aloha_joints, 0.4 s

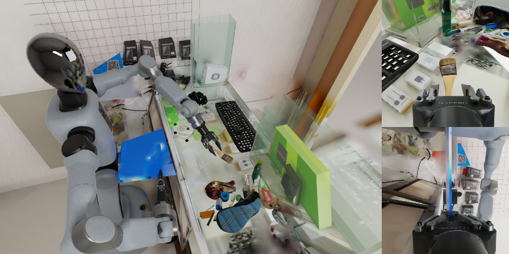R joints -142 -6 55 100 -66 34 69, 289 -208 35, 14 99 -1, 0 1 100, 4. L joints 154 69 -96 -77 -97 20 2, 626 -154 13, 39 -66 -64, -86 -51 0, 50. Camera 255 -861 983, 20 68 -70, 96 -28 0
[2.696, 1.210, -1.678, -1.351, -1.692, 0.343, 0.042, 0.49, -2.479, -0.112, 0.953, 1.738, -1.160, 0.598, 1.197, 0.04]

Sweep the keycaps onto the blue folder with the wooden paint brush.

[2.682, 1.216, -1.653, -1.350, -1.709, 0.327, 0.044, 0.48, -2.477, -0.111, 0.955, 1.738, -1.158, 0.601, 1.205, 0.00]
